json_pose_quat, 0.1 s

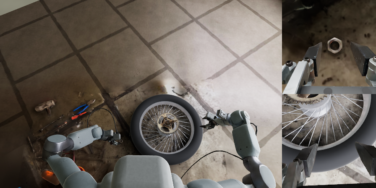R 473 -418 237, 19 46 -87, 92 -39 0, 61. L 378 176 24, 3 -50 -87, -100 -6 0, 44. Camera 25 4 1541, 45 1 -89, 3 -100 0
{"right": {"position": [0.473, -0.418, 0.237], "rotation": [0.141, -0.805, -0.536, -0.215], "gripper": 0.061}, "left": {"position": [0.378, 0.176, 0.024], "rotation": [0.178, 0.703, -0.662, 0.188], "gripper": 0.044}}

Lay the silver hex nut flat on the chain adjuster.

{"right": {"rotation": [0.141, -0.805, -0.535, -0.215], "gripper": 0.062}, "left": {"position": [0.379, 0.178, 0.014], "rotation": [0.177, 0.705, -0.660, 0.189]}}
